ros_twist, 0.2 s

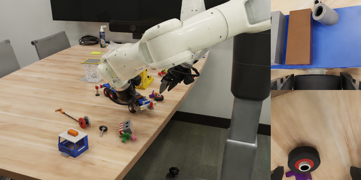R 328 -58 69, 47 -5 -88, 33 94 13, 61. L 430 85 29, -10 -51 -85, -81 54 -22, 46. Camera 47 1043 529, 33 -86 -38, -93 -36 -1

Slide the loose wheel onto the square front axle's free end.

right_twist: {linear: {x: 0.005, y: -0.036, z: -0.008}, angular: {x: -0.34, y: -0.06, z: 0.42}}
right_gripper: {position: 0.062}
left_twist: {linear: {x: 0.000, y: 0.000, z: 0.000}, angular: {x: 0.00, y: 0.00, z: 0.00}}
left_gripper: {position: 0.034}
